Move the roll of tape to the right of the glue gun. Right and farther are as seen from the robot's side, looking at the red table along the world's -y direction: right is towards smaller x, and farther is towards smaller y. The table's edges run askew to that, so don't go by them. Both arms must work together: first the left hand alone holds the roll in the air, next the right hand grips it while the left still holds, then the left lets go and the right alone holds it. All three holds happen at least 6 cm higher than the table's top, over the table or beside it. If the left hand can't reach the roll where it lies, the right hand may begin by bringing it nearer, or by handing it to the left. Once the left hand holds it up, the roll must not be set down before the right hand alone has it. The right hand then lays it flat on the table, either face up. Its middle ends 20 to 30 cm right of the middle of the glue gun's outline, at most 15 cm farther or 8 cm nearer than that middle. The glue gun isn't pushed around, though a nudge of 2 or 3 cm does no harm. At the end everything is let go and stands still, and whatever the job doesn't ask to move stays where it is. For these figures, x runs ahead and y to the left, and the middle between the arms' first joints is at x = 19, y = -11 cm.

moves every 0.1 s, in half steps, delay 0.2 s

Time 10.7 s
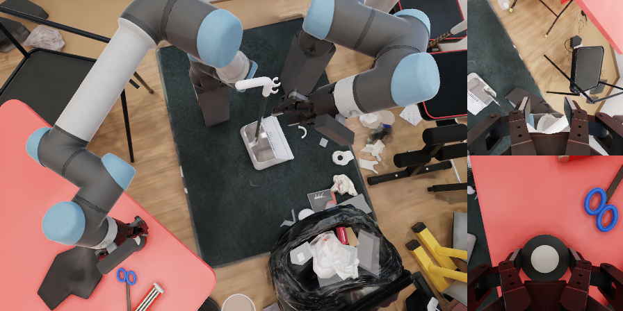C577 R433713232515597481422500437056 L531665307440580508423440523045

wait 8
R500494500
R500486502
R501464506 L490490488
R500444512 L478478475500498502500
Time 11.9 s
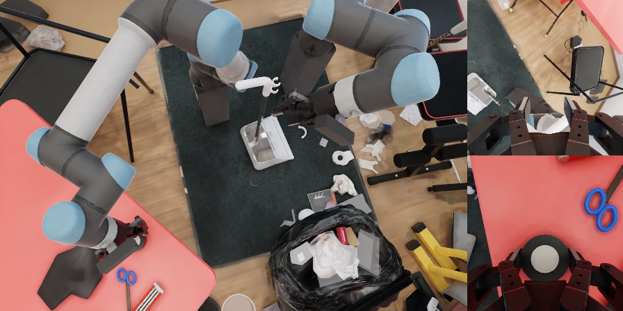C577 R433712232515597481422500437056 L531665307440580508423440523045

R505414525497494495490 L455460457501496506500
R507398538493486493490 L441452446502494511500
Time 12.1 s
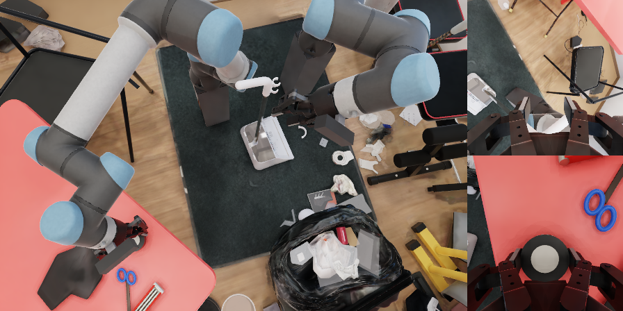C577 R433708233516597482422501437056 L530663305440580508423440523045

R517386558487470481490 L414440430503494517500
R521384569482460476490 L397438423504492519500
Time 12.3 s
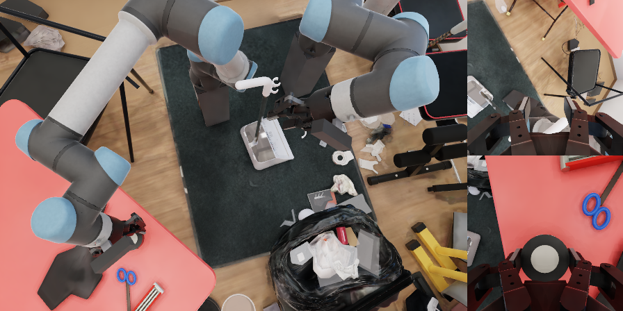C577 R434701236519596481424502434056 L525659301438578507425438521045

R528396579479452470490 L378446426506490523500
R527406581479452470490 L369458428506488523500
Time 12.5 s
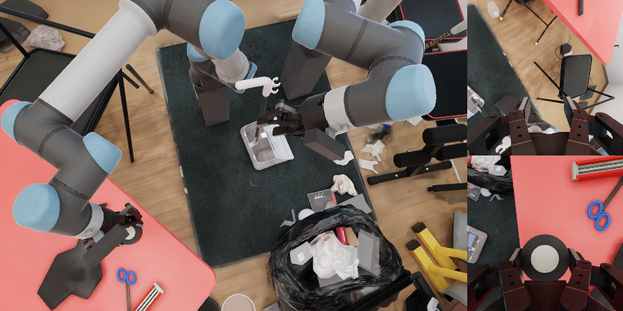C577 R436691241528594480433504426056 L516653294433574507428433519045

R530420585479450470490 L361482441505488525500
R532424590479450470490 L355496448505488525500
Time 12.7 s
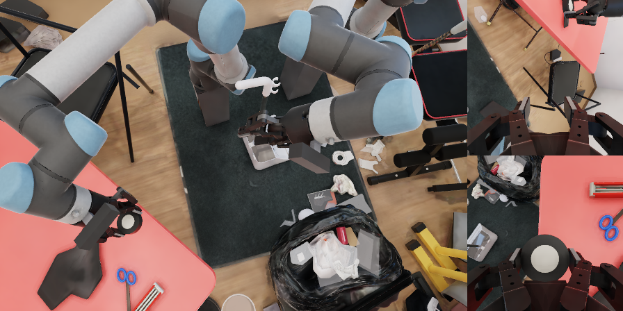C577 R439683249541589480446506416056 L505649288427569505433428515045

R535434594481452472490 L358522465506490523500
R534438598481454472490 L363532472504492519500
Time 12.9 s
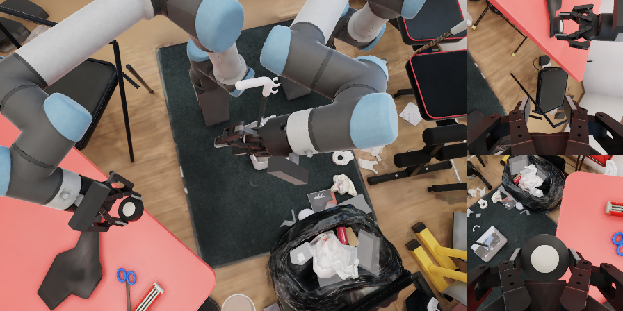C577 R442677256552583482460505408056 L492648283422562503438422512045

R531454592484464479490 L385542484503494515500
R529464583487472483490 L402544489502494511500
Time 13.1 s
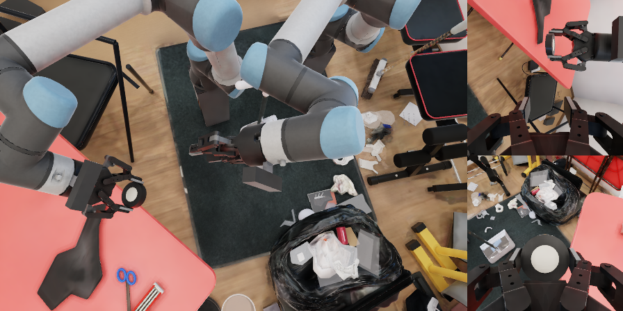C577 R445672265562577486474503403056 L479650280418557502443418509045

R522478563492482490490 L431540497503496507500
R517484550493488493490 L447534498501498504500
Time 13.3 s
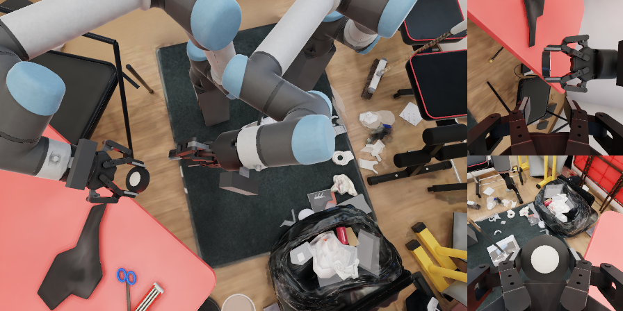C577 R448669273568573489484500401056 L470653279416554501447416508045

R507492528496494497490 L474522497
R501494515 L488514498
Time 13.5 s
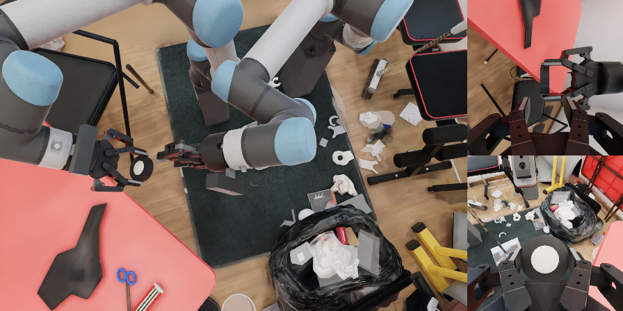C577 R449667277570570491489499401056 L465656279415552501448415507045

R500496502 L500508498
L500508498
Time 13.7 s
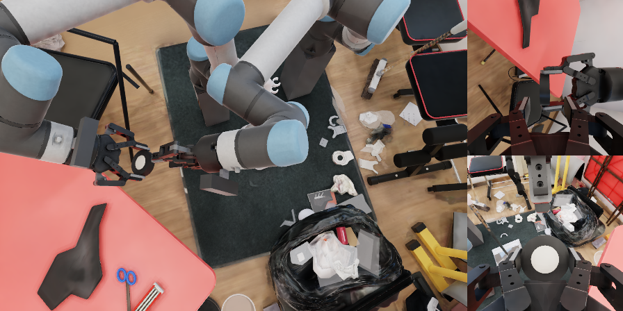C577 R450667279571570492490498401056 L463656279414552501448415508045

L500506498
L500506498
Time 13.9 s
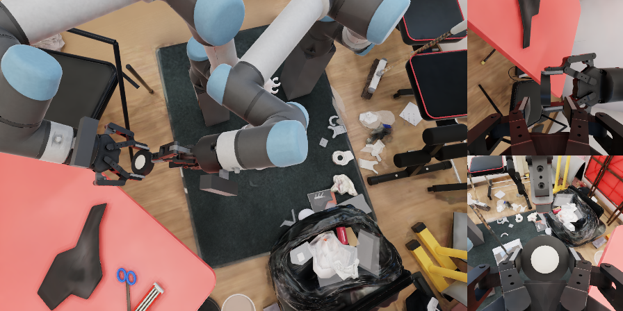C577 R450667279571570492490498401056 L463657279415552501448415507045

L502504498
hold
hold
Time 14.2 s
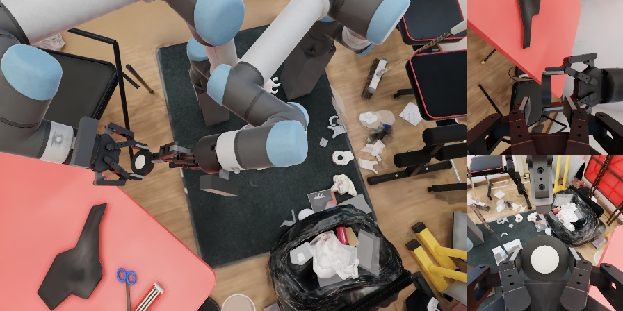C577 R450667279571570492490498401056 L463657279415552501448415507045

hold
hold
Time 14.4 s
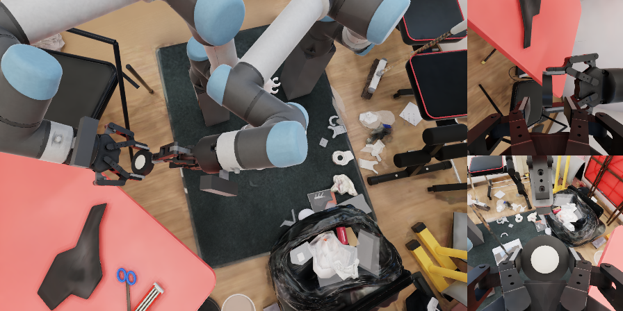C577 R450667279571570491490498401056 L463657279415552501448415507045

L480512500500498500490
L457524500500498500490
L437534500500500500486
L435536500500500500495
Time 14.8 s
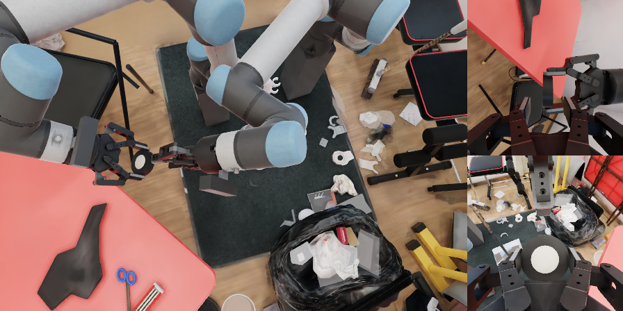C577 R450667279571570491490498401056 L460659279415552500448415507035

L445530502
L457522502
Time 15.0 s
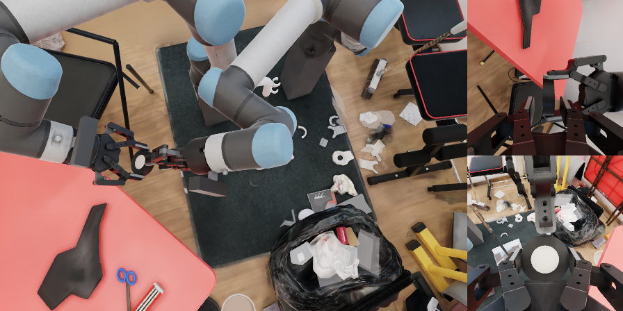C577 R450667279571570491490498401056 L455663279415552500448415507030

L477508502
L487500502
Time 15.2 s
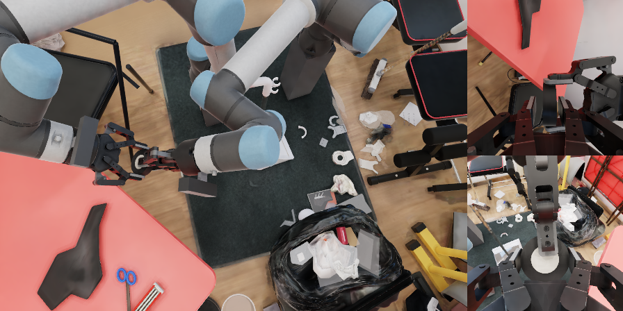C577 R450667279571570491490498401056 L451665279415552500448415506030

L496496501500502502494
L494498501500502502494
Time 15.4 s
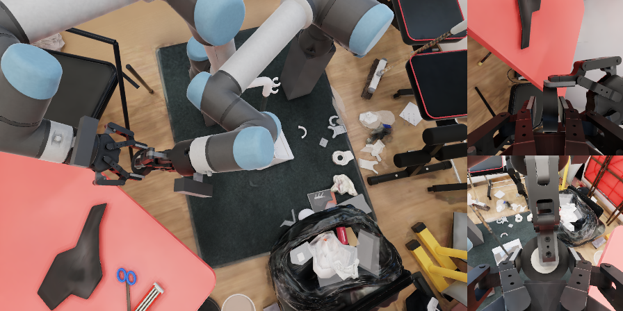C577 R450667279571570491490498401056 L450666279415552500448415506030

L496500501500500500488
L496500499500500500494
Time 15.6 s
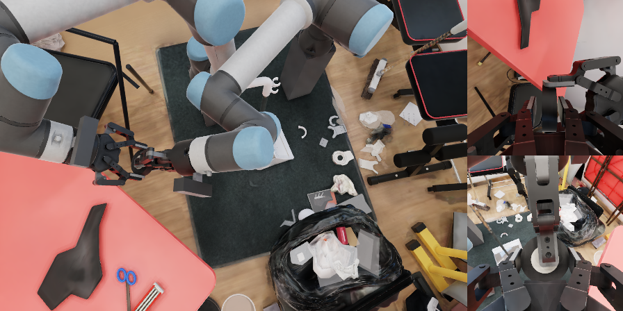C577 R450667279571570491490498401056 L449666279414552500449415507024

L498498502500500500494
hold
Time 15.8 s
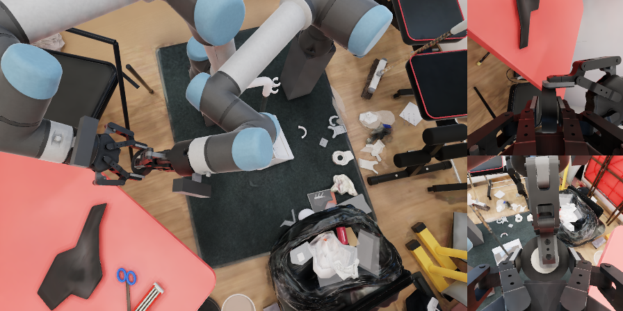C577 R450667279571570491490498401056 L449666279414552500448415507018

L500502502500500500482
L498502502500500500482
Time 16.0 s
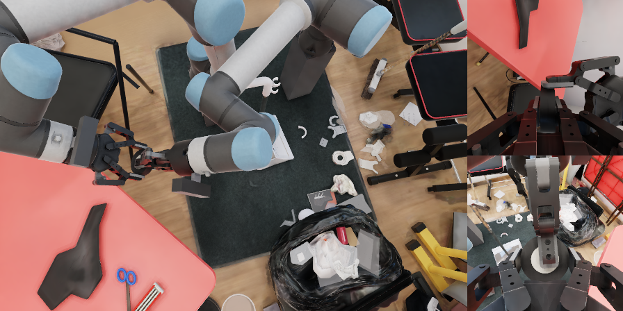C577 R450667279571570491490498401056 L449666279414552500449415507018

R500500500500500500522 L498502502500500500483
R498498502500500500522
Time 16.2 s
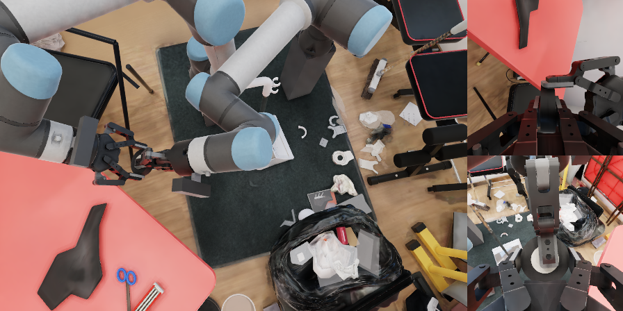C577 R450667279571570491490498401056 L449666279414551500449414507017

R489490502500500502522
R479480502499500504513
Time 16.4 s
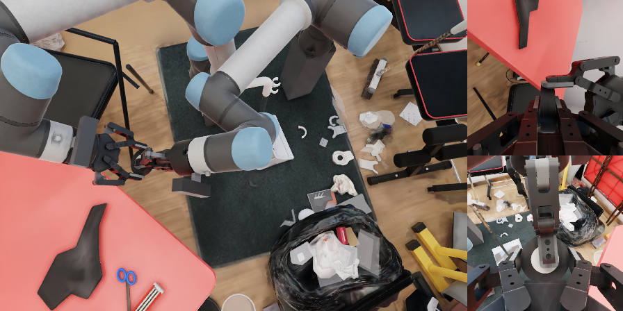C577 R449667279571570491490498401065 L449666279414551500449414507017

R465464503500500508500
R454454505502500513500
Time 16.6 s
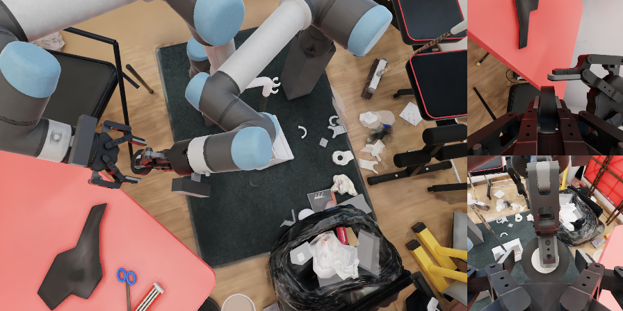C577 R448665279570571491490497401078 L449666279414551500449414507017

R465468503502500511500
R484490501
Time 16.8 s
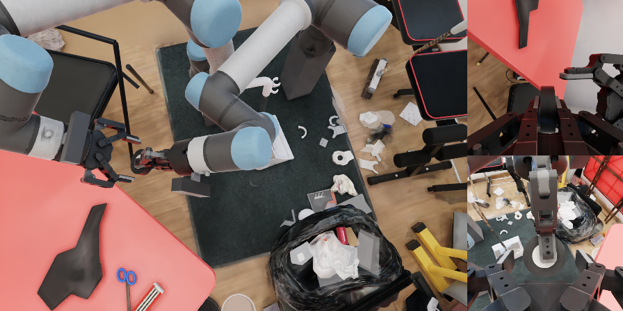C577 R445660280567574491490497401078 L449666279414552500449414507017

R498506500
R498504500
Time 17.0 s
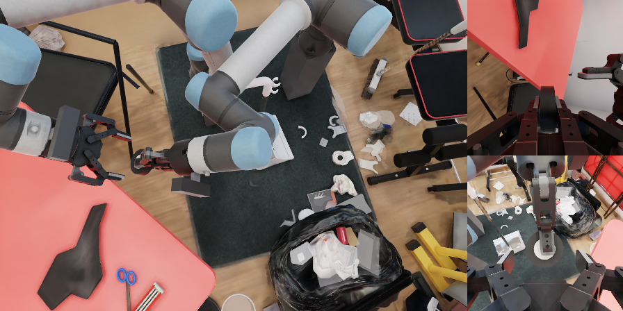C577 R443658280565575491490497401078 L449666279414552500449415507017

hold
hold
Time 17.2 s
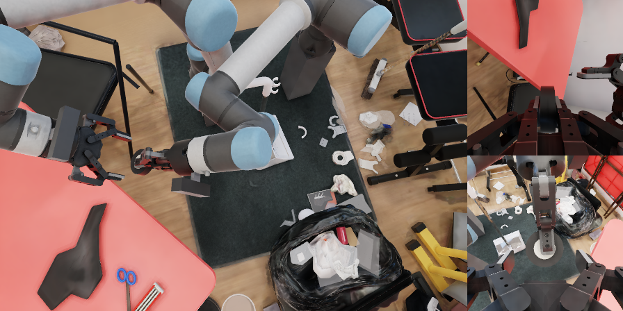C577 R442659280565575491490497401078 L449666279414552500449415507017

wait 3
R515522497500500500492
R530542494500500500492
R538546495500500500493
R531534496
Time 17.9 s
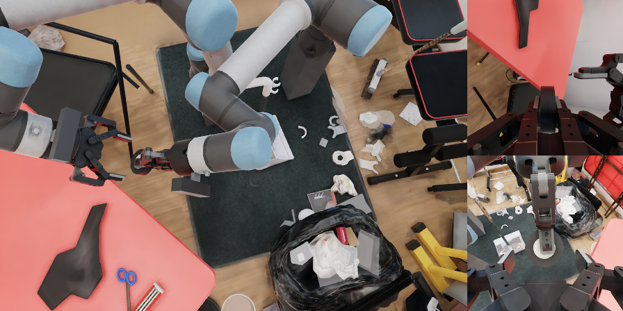C577 R444662280566575491490498401070 L449666279414552500449415507017

R521518498
R515510499
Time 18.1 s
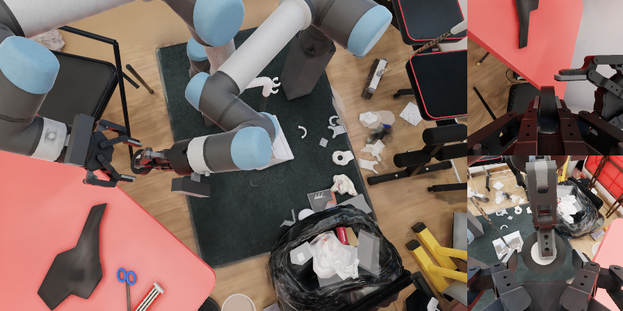C577 R447666279566575492490498401070 L449666279414552500449415507017

R508502500500500502493
R508500500500500500493
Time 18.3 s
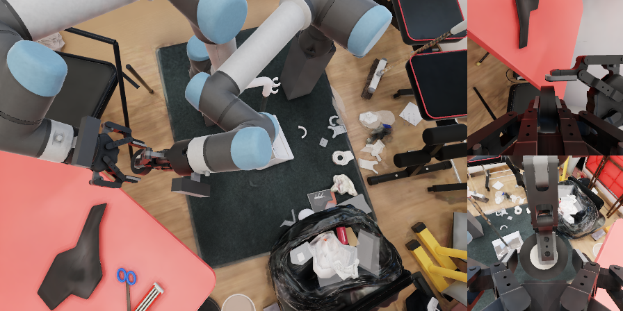C577 R448667279566575492490498401070 L449666279414552500449415507017

R506498499500500500488 L500498498
R504496501498500500494
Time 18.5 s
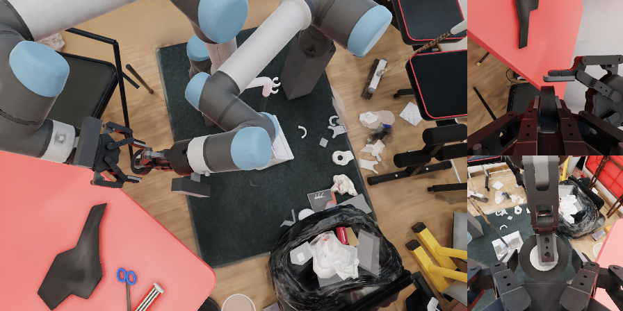C577 R449668279565575492490498401063 L449666279414552500449415507017

R502494500498500502495 L500496500
R502494500 L500494502
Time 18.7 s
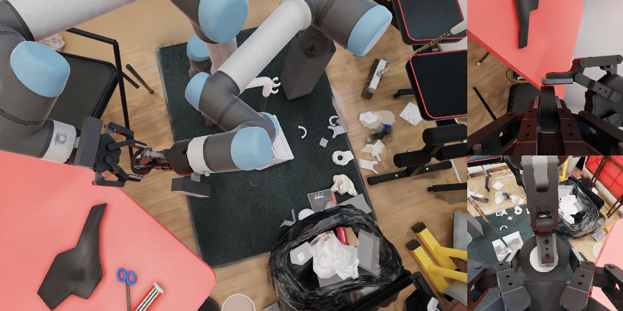C577 R449668279566575492489498401057 L449666279414552500448415507017

R502494500500500500478 L500494500
R502494500500500500478 L500494500
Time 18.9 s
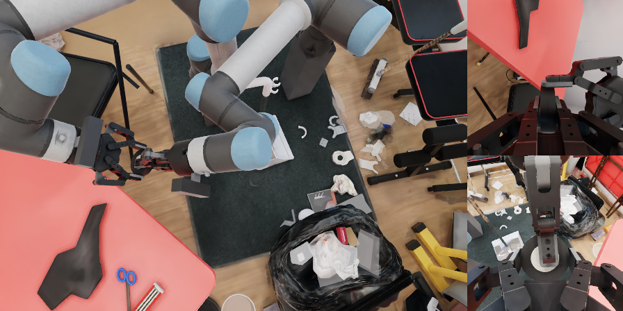C577 R449667279565575491489498401057 L449666279414552500448415507017

R502492500500500500478 L500494500
R502494500 L500494500
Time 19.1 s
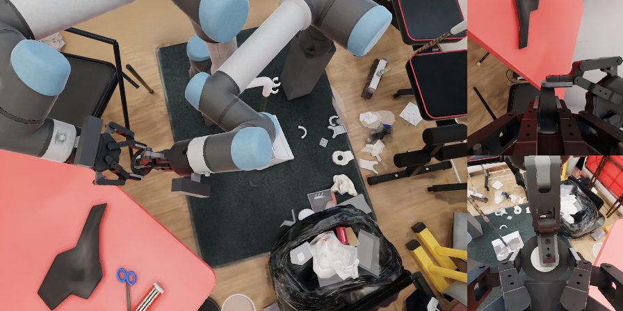C577 R449667279565575491489498401057 L449665279414552500448415507017

R502494498 L500494500
R502494498 L500494500
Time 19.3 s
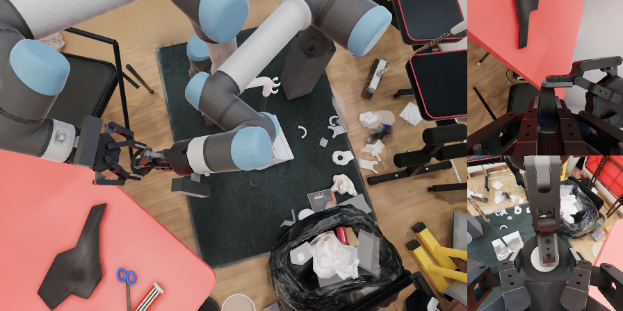C577 R449667279565575491489498401057 L449665279414552500449415507017

R502494498 L502494500500500500524
R502496500 L502494500500500500524
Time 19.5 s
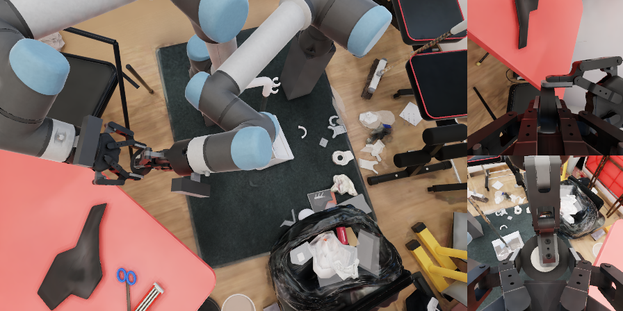C577 R449667279565575491489498401057 L449665279414552500448415507017

R494502501 L508492500500500500524
R484508501 L514488501500500500514
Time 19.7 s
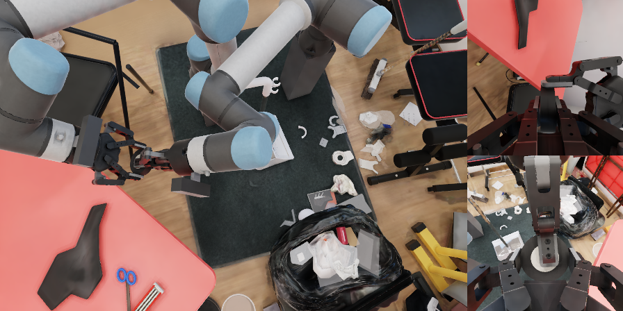C577 R449666279565575491489498401057 L449665279414552500448415507026

R457518502 L533476500
R436526502 L547468501
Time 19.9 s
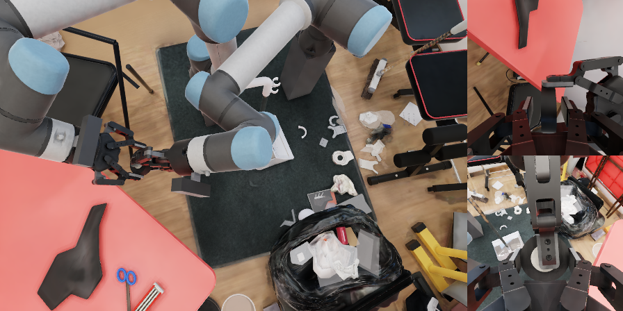C577 R448667279565575491490498401057 L449664279414552500448415507040

R404534502500500508490 L559462499
R384538502503500517490 L559460499
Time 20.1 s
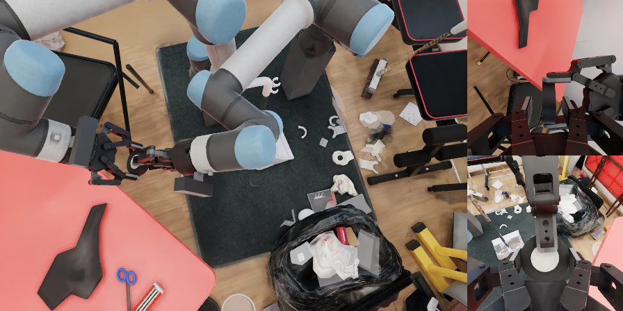C577 R443669279565575491490498401057 L453662279415552500448415507040

R364540500505500527490 L551466498
R357542501506500534490 L541472498
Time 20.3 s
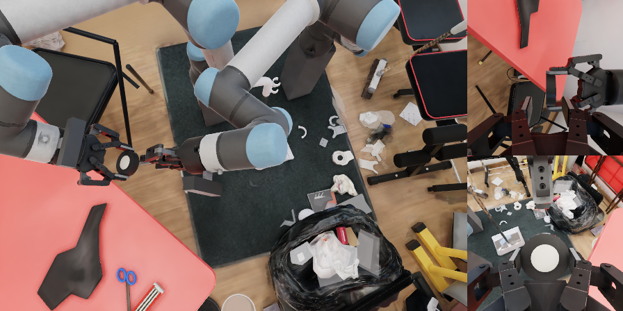C577 R434672279562578492490498401057 L458659279415552500448415507040

R356544499505500540490 L525484499
R353548500504502542490 L514488501
